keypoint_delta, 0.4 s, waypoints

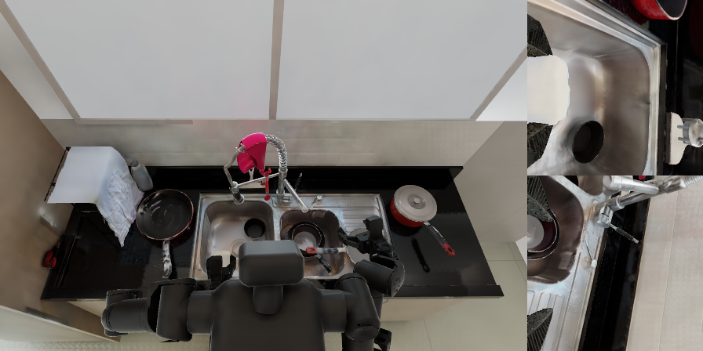R 361 1150 546, -21 57 79, 96 -3 28, 95. L -161 1377 490, -3 57 82, 100 -2 5, 64. Camera 1569, 1 83 56, 100 -2 0

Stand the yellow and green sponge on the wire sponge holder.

L508490476502535467511533474
